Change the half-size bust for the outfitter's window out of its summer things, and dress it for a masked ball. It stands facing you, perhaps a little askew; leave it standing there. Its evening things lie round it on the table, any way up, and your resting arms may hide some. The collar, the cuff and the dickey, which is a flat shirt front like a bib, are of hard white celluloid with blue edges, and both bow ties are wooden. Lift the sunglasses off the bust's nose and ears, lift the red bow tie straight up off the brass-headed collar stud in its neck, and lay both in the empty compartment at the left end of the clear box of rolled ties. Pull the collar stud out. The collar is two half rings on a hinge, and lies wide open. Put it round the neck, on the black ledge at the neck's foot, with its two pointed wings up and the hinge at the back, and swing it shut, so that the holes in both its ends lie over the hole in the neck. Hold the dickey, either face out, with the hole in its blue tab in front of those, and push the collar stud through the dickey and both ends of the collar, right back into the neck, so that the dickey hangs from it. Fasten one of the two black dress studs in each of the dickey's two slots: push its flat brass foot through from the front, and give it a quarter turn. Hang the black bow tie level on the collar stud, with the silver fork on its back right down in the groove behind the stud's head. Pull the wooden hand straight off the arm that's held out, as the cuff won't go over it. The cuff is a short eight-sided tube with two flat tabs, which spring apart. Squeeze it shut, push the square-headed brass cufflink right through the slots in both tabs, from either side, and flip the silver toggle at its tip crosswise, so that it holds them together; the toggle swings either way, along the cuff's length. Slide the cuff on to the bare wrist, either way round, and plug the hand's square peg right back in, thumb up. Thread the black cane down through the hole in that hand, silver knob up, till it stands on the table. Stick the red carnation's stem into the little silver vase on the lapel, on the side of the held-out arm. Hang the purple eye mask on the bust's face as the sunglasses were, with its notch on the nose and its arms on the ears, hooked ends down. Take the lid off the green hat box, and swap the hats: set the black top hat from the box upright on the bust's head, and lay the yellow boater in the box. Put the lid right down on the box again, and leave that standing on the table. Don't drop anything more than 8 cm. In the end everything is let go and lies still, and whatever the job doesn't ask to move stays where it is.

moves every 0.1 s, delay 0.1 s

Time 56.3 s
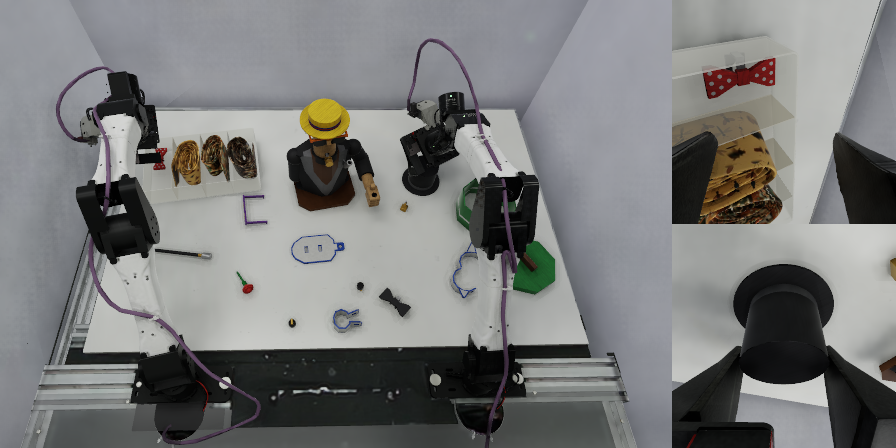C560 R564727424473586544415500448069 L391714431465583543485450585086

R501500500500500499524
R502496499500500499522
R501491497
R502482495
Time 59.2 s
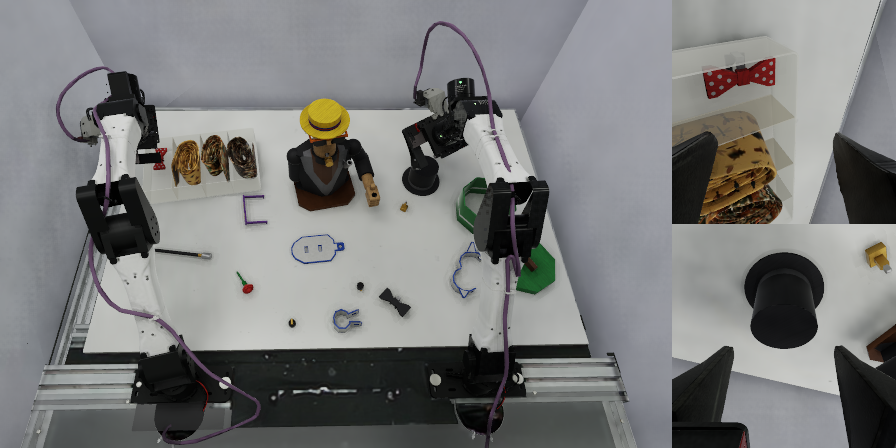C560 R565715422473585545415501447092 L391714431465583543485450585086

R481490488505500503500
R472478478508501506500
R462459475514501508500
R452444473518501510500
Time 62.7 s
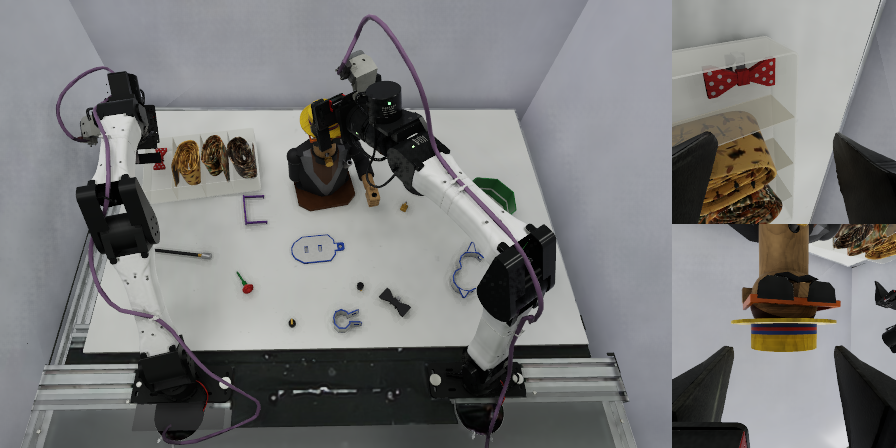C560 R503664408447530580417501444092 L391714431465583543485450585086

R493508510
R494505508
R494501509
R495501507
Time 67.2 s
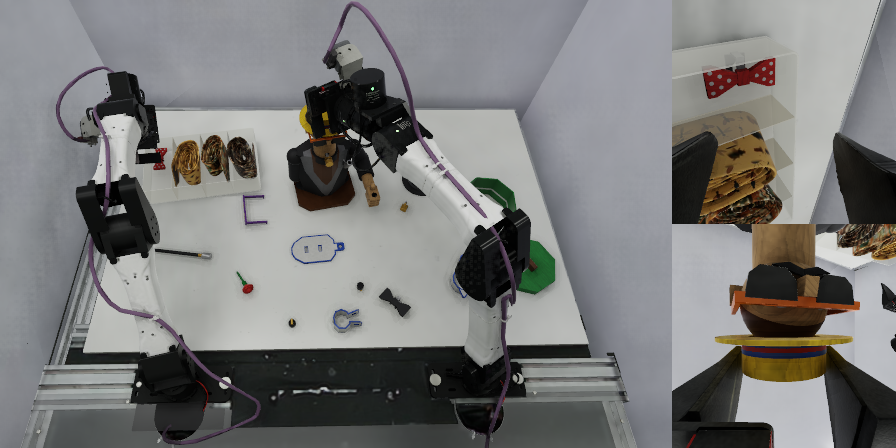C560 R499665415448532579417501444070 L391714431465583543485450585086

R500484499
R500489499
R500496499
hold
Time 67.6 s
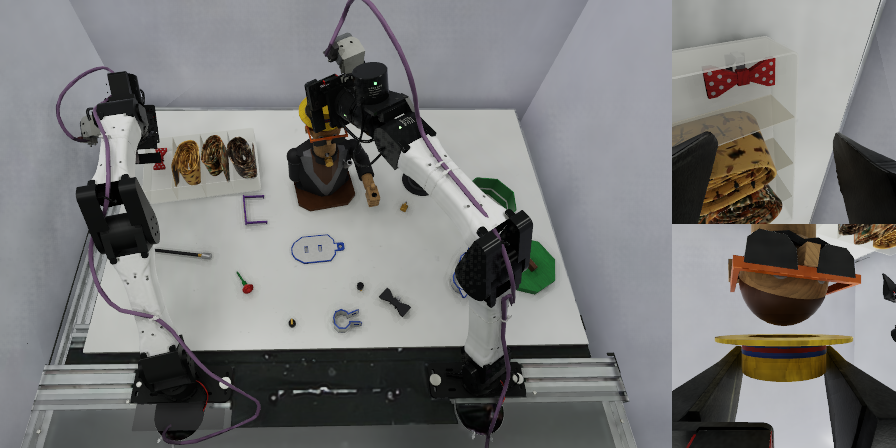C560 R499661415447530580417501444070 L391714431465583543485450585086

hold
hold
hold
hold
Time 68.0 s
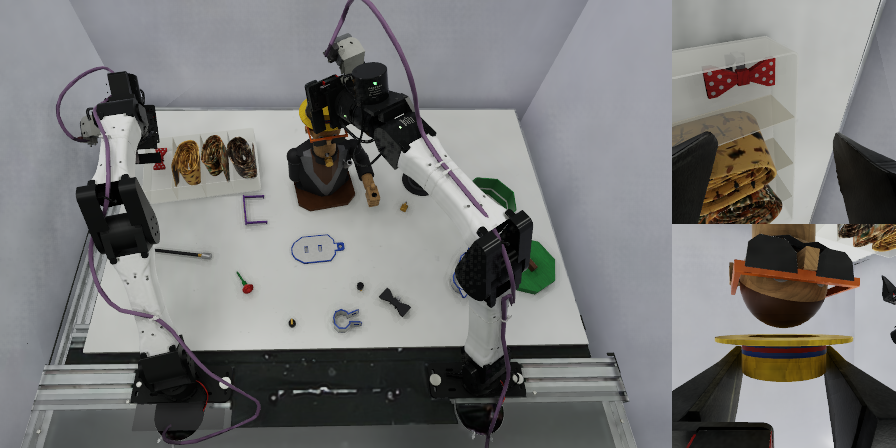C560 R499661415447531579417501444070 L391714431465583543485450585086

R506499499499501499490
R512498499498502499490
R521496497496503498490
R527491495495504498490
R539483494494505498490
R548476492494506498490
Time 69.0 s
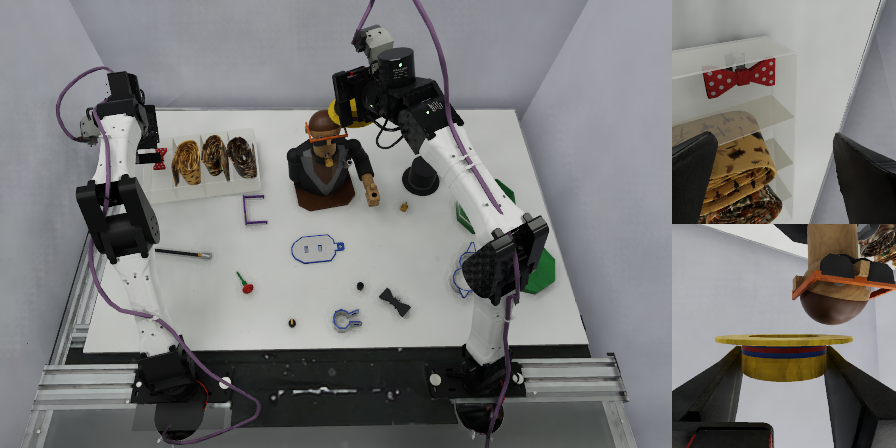C560 R515659415458542580412501453070 L391714431465583543485450585086

R550486485494505500490
R550492485494505500490
R548496485494505499490
R546504485494504499490
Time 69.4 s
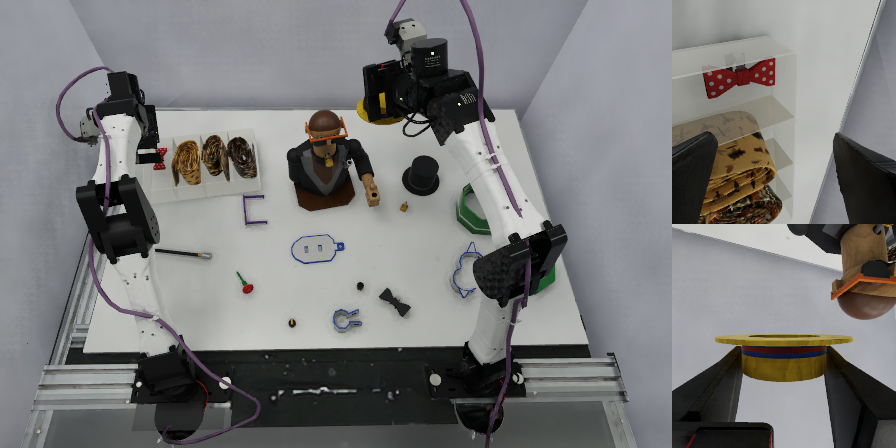C560 R529657414464547580409499459070 L391714431465583543485450585086

R544514485492504498490
R544522485491503498490
R532517488493501498490
R532516488494501498490
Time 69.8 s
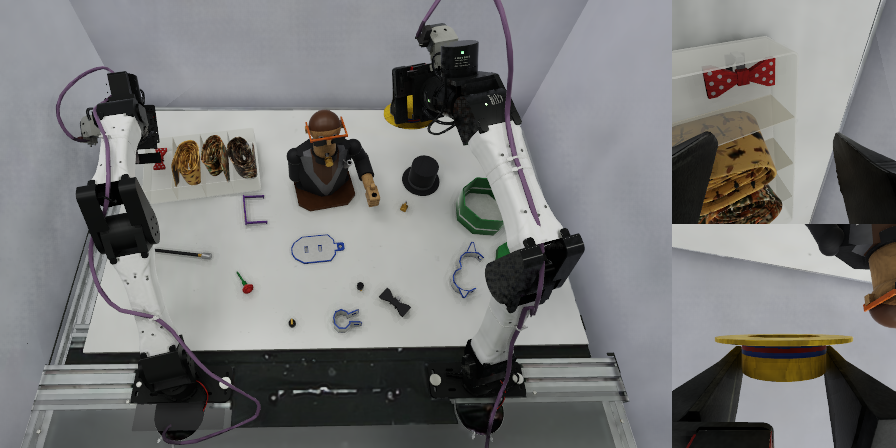C560 R545660412472553580405498468070 L391714431465583543485450585086

R533514487495501498490
R539517485494502498490
R534512487495502498490
R534512488495502498490
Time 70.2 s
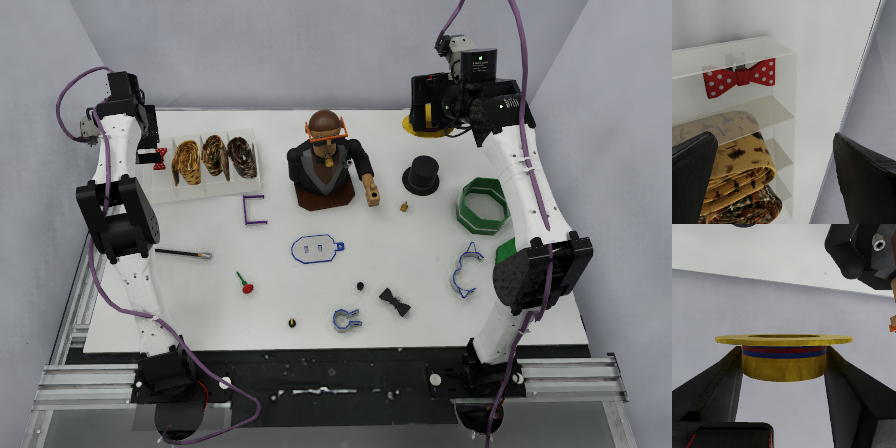C560 R553665411476558578404497472070 L391714431465583543485450585086

R532515488495501498490
R538520486494501498490
R532516487495501498490
R530517488496501498490
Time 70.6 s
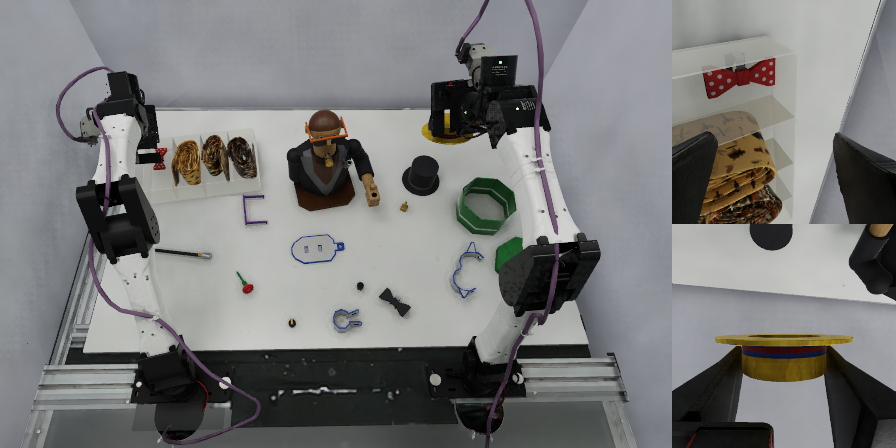C560 R567670410482563576402498479070 L391714431465583543485450585086

R527519489496500498490
R532524489496501499490
R527516493
R525517494499500499490
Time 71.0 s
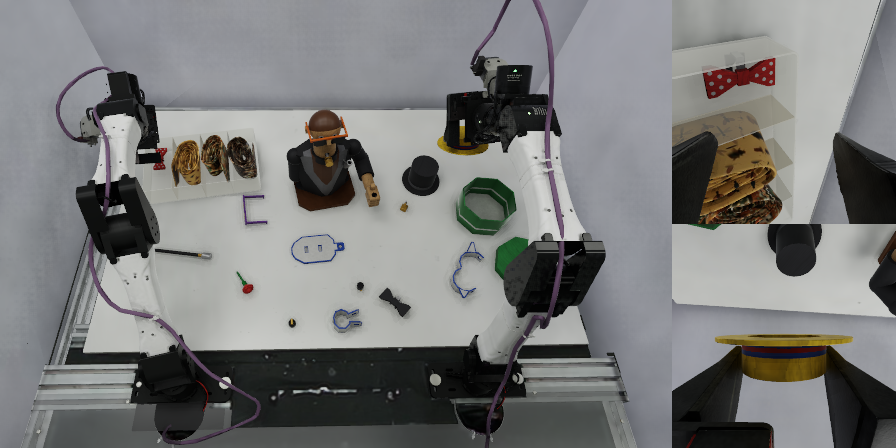C560 R576678407487568572401499483070 L391714431465583543485450585086

R522518496500499499490
R525525495500500499490
R522519496
R522520496500500499490
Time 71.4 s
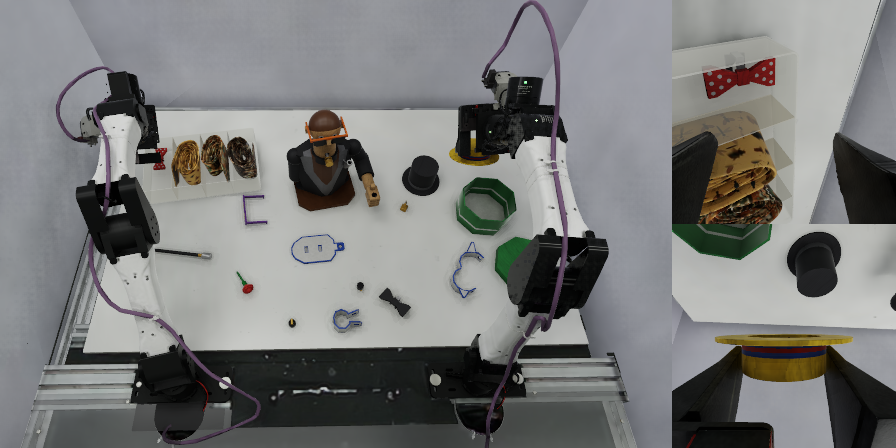C560 R584686406490572569401499487070 L391714431465583543485450585086

R520520497501499499490
R524528497500500499490
R521526495
R519523497500500499490
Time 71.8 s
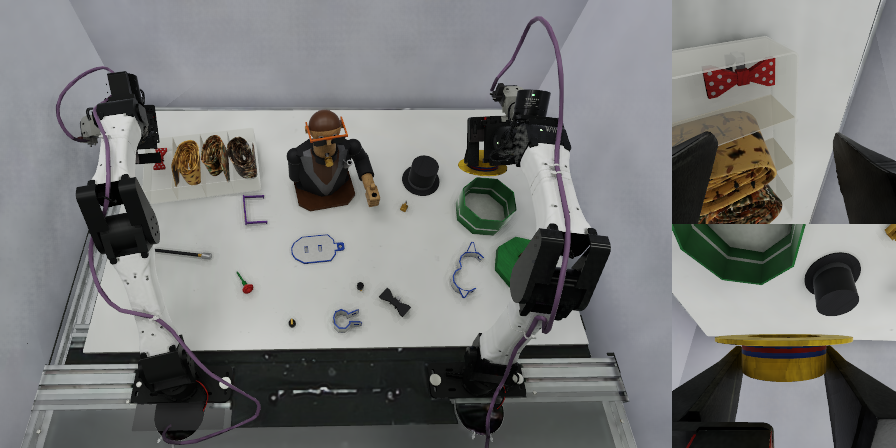C560 R591694405494574567400500491070 L391714431465583543485450585086

R516521499500499499490
R514522498499499499490
R514523498
R512523498
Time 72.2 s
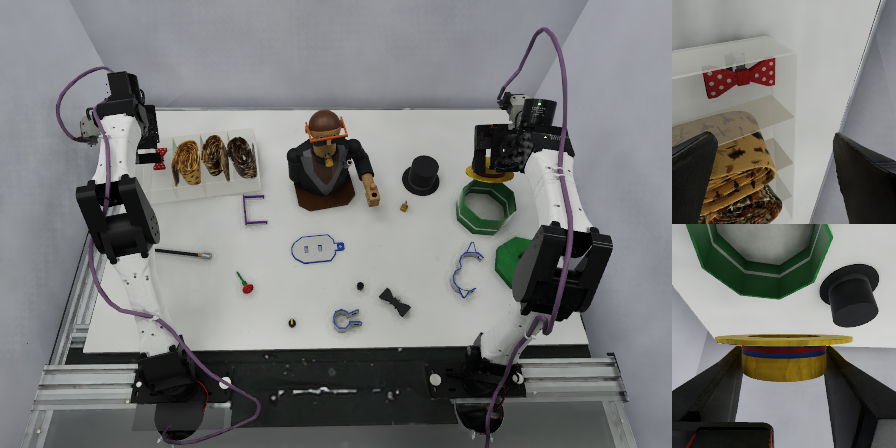C560 R597698404496574567400502493070 L391714431465583543485450585086

R510523497497499501490
R507521497497499501490
R506520497497498501490
R505519496498498501490
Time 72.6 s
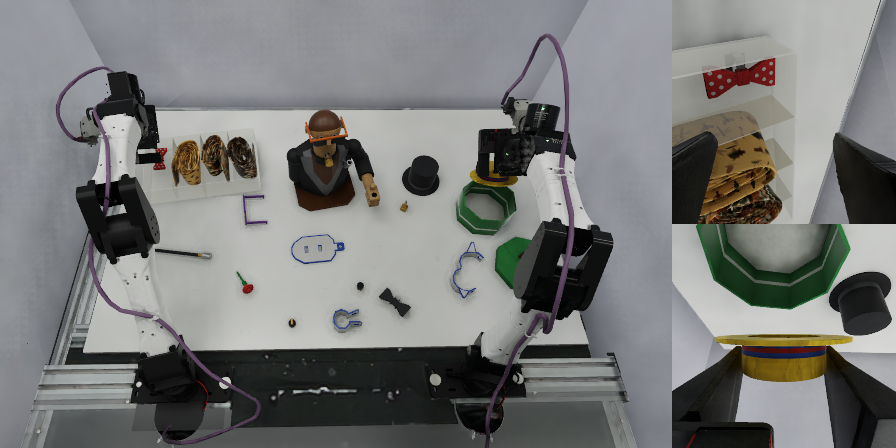C560 R600701404498575566400502494070 L391714431465583543485450585086

R506520495497498501490
R506520495497499501490
R504517496498498501490
R502516496498498501490
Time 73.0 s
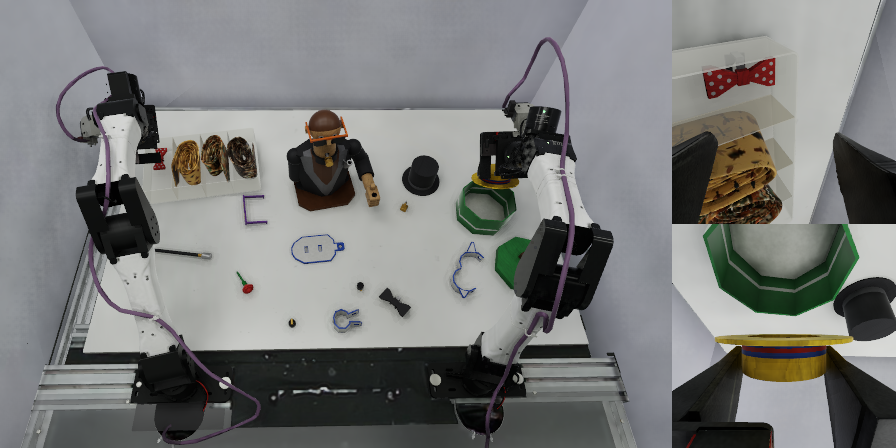C560 R601704404499576565400502495070 L391714431465583543485450585086

R502514496498498501490
R501512497
R501512497
R501512497498498501490
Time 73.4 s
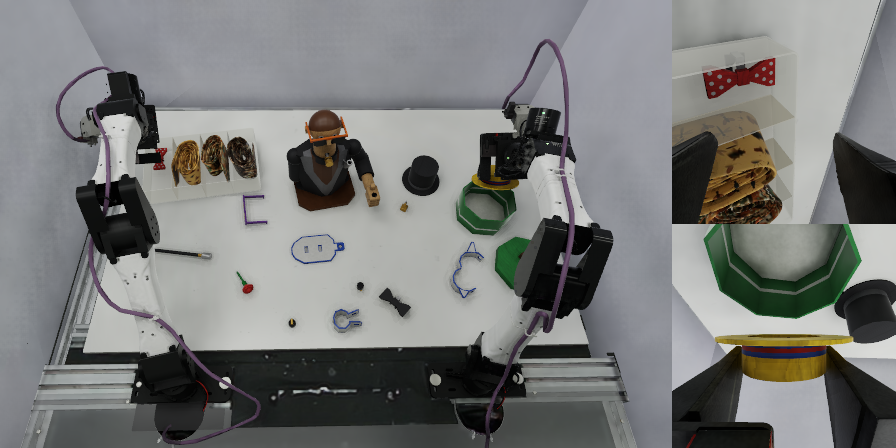C560 R602705404499576565400503495070 L391714431465583543485450585086

R501511497
R500507497
R499503499
hold
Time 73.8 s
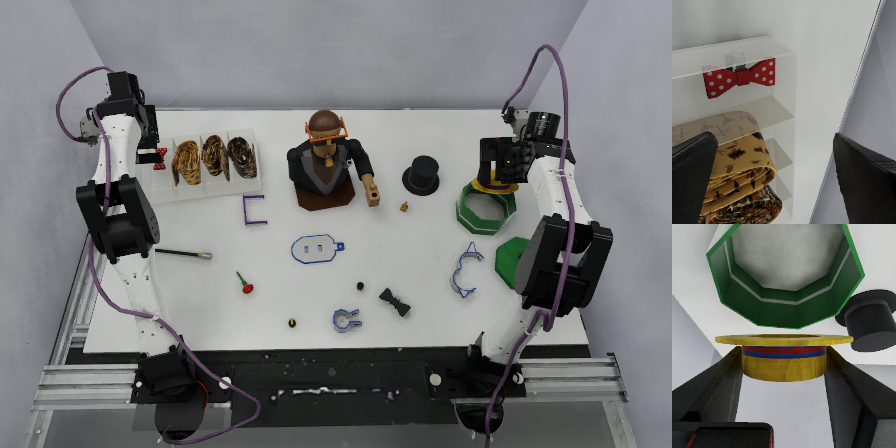C560 R602708403497577563400502494070 L391714431465583543485450585086

R499498501
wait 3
R500502501
R500505502501500500490
R500509502
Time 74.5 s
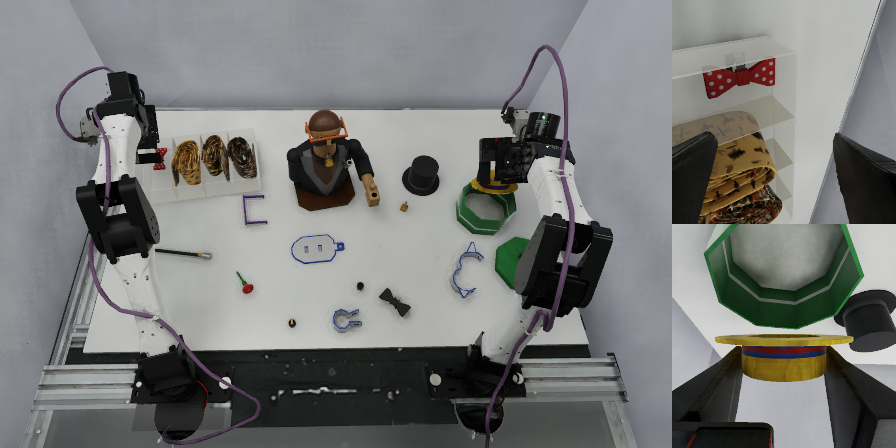C560 R602708403497577564400502493070 L391714431465583543485450585086

R500514501
R500515501
R500515502
R500516503
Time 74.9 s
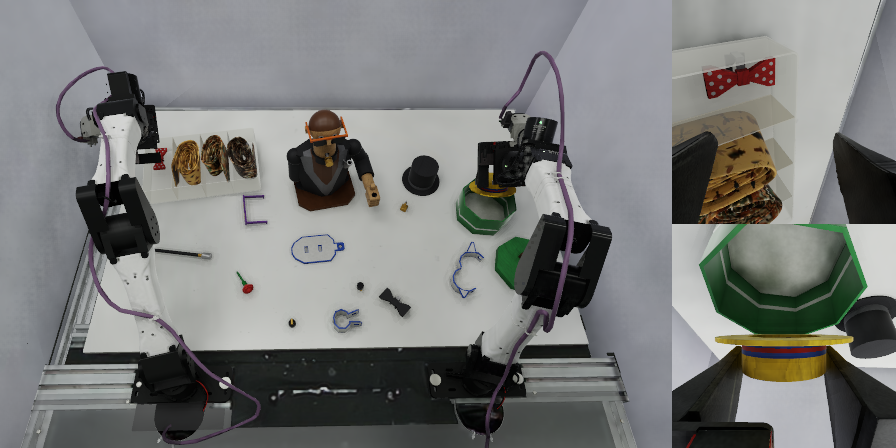C560 R602712403497577564400502493070 L391714431465583543485450585086

R500518503
R500521503
R500522503
R500522503
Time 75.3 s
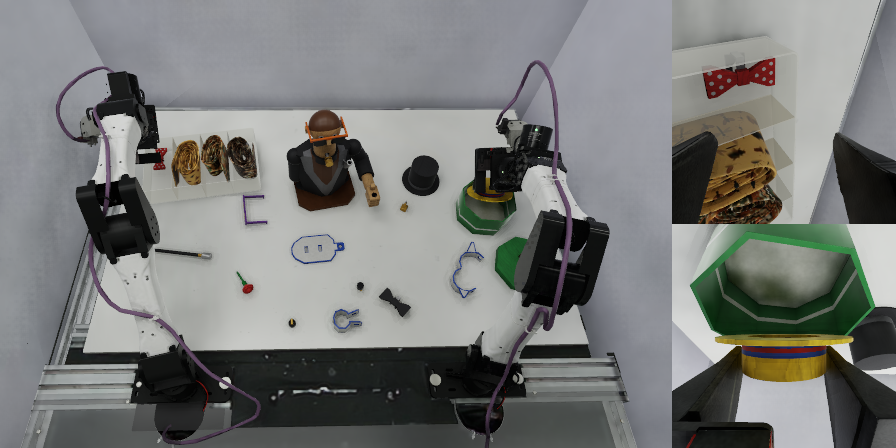C560 R602717403497577564400501493070 L391714431465583543485450585086

R500519503
R500515504
R500511503
R500510503
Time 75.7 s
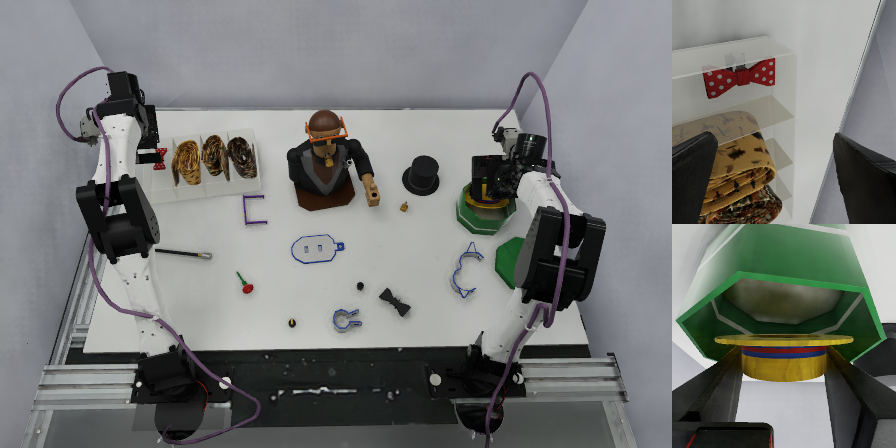C560 R602723403497577564400501493070 L391714431465583543485450585086

R500510501
R499511501
R499511500
R499508500
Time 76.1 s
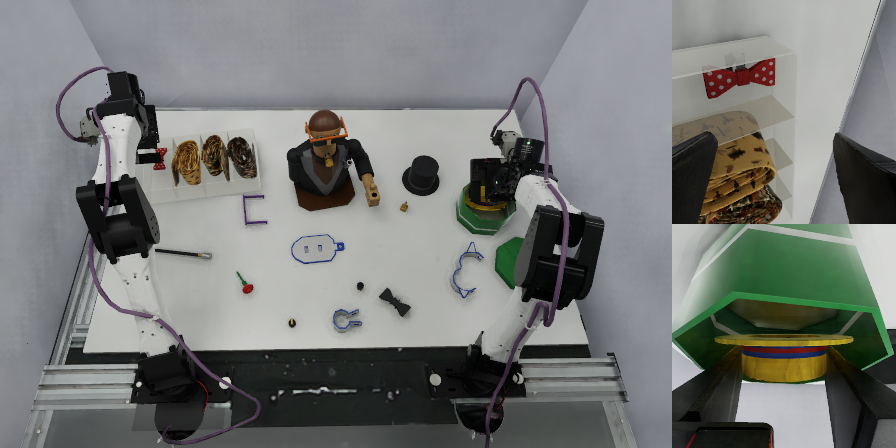C560 R602726403497577564400502493070 L391714431465583543485450585086

R499505501
R499503501
R499502501
R499503500
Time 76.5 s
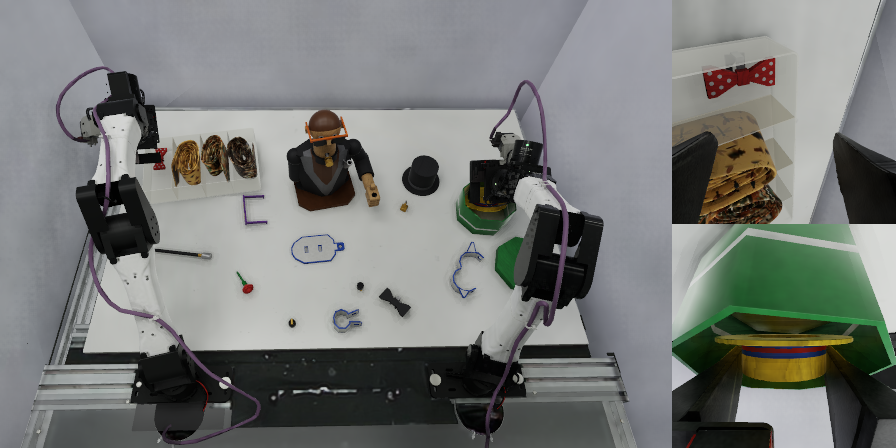C560 R602727403497576565400502493070 L391714431465583543485450585086

R499503500
R499503499
R499502499
hold
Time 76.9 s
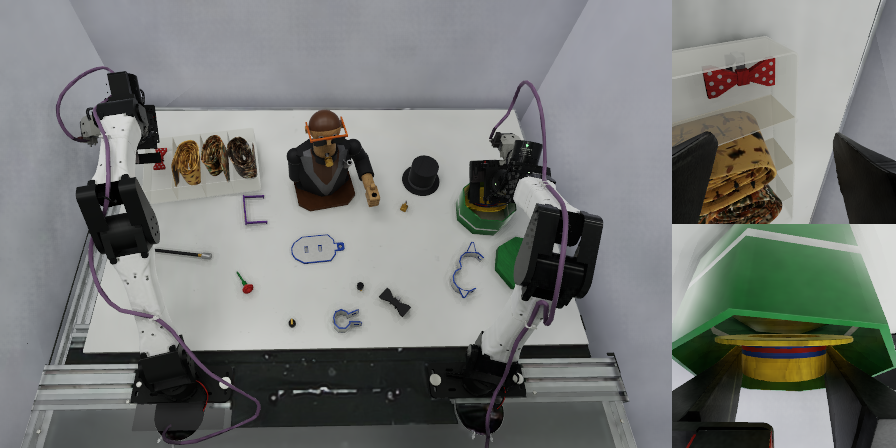C560 R602727403497576565400502493070 L391714431465583543485450585086

hold
hold
R499500500499500501514
R499500500499500501511
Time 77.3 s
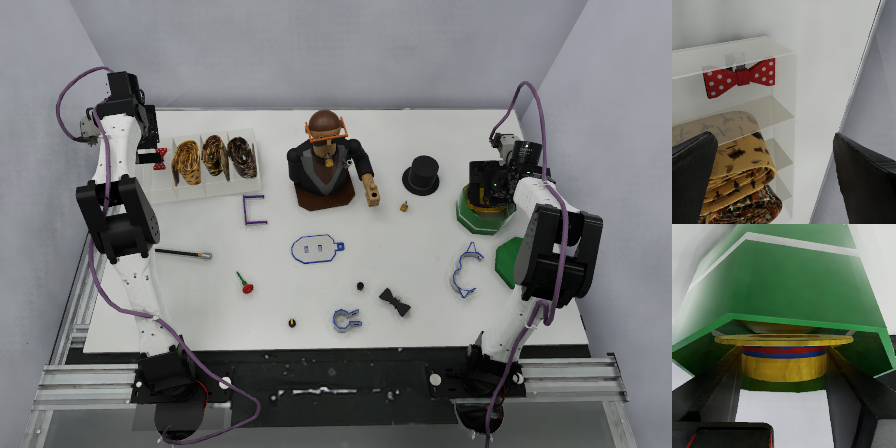C560 R602728403497576564400502493070 L391714431465583543485450585086

R499496499499500501511
R499492498
R499484498
R499476497498500501500
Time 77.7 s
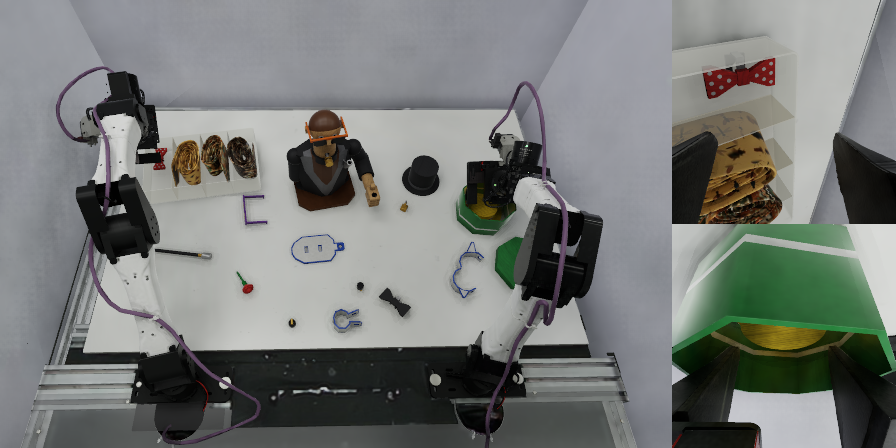C560 R602728403496577564400501493081 L391714431465583543485450585086

R500462499
R500449501
R500445501502500499500
R500445499503500499500
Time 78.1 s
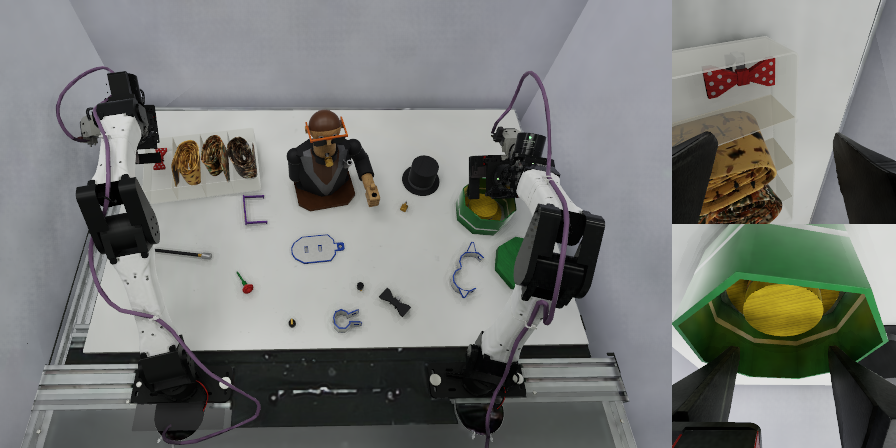C560 R602722403496578562400500493081 L391714431465583543485450585086

R499458497
R499471496
R499482495
R500485496
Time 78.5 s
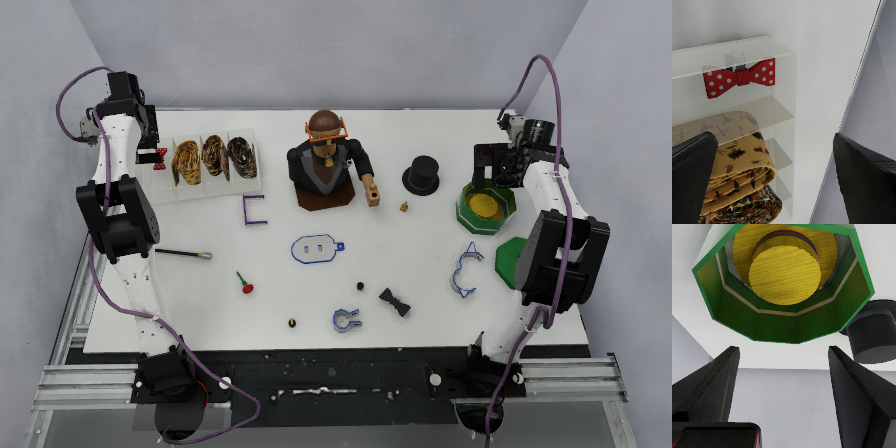C560 R602714404496577563400501493081 L391714431465583543485450585086

R500483498
R500483499
R500483500
R501485501
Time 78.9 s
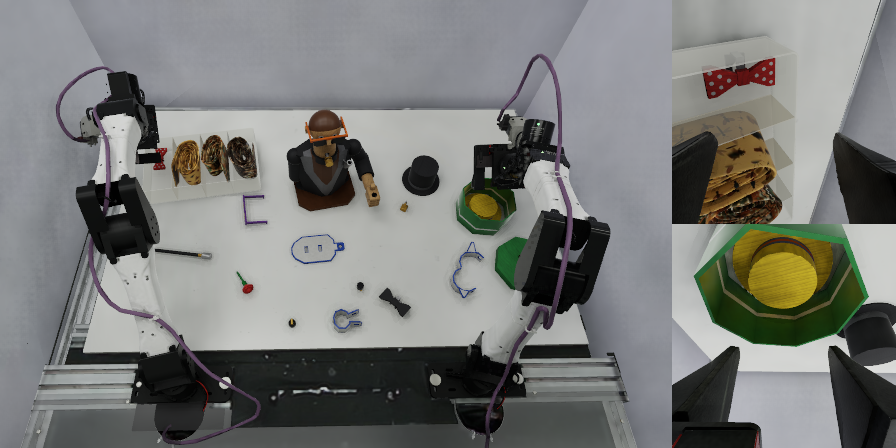C560 R602714403496578562400500493081 L391714431465583543485450585086

R501491501
hold
R500504499
R500504499
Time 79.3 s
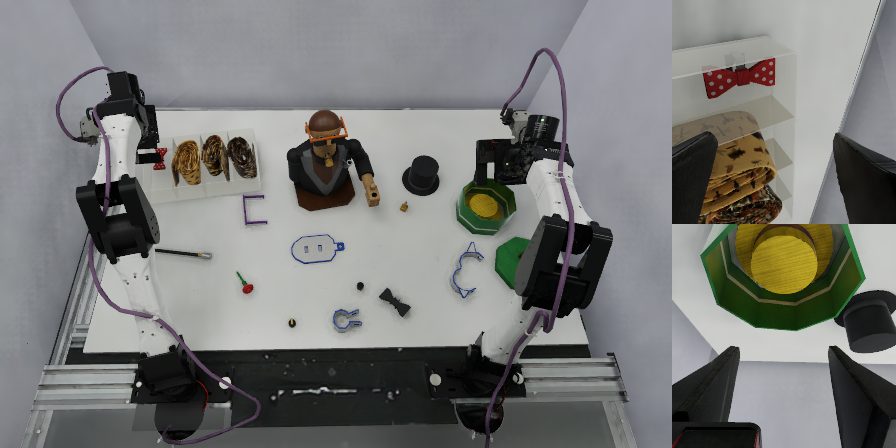C560 R602709403497576565400502493081 L391714431465583543485450585086

R500504500
R500504500
R500504500
R500504500
R500504500
R500504500
R500503500
R502505495498499500500
R504507491497497499500
R507510483495495499500
R509512475493493498500
R513515463490490498500
R514516454489487498500
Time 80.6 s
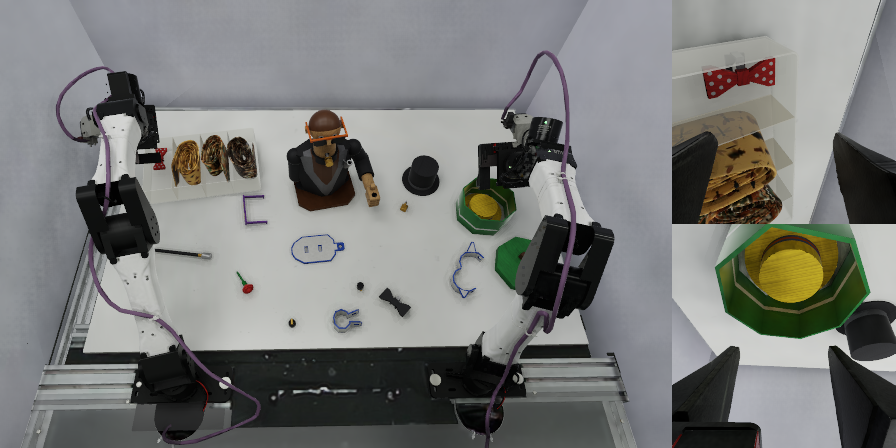C560 R604711400496578562401503490081 L391714431465583543485450585086

R513511454490486498500
R512509452491484498476
R511508452491483498476
R509510454491483499482
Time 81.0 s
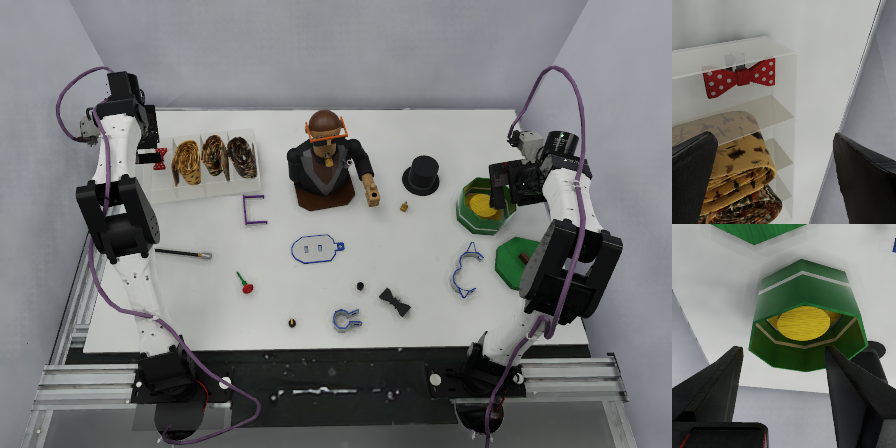C560 R610715389492584553402504479066 L391714431465583543485450585086

R511511452490483499479
R511512451490483499480
R508510455491485500486
R506509458491486500500
